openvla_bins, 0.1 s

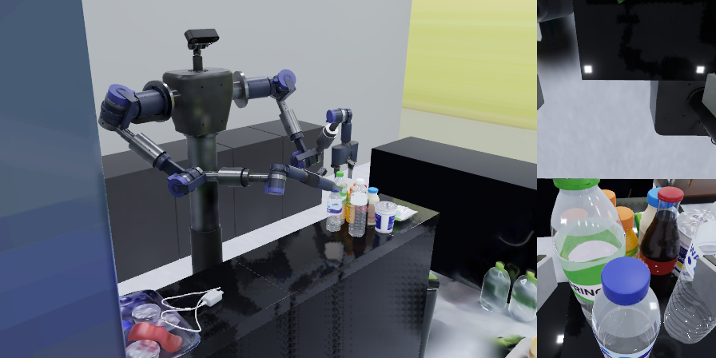R 257 27 1896, 72 21 66, 60 28 -75, 75. L 354 -3 2242, 0 93 37, -74 24 -63, 90. Camera 875, 0 -94 -34

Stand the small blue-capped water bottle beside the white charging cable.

129 132 129 128 128 128 209 128 128 128 128 128 128 251
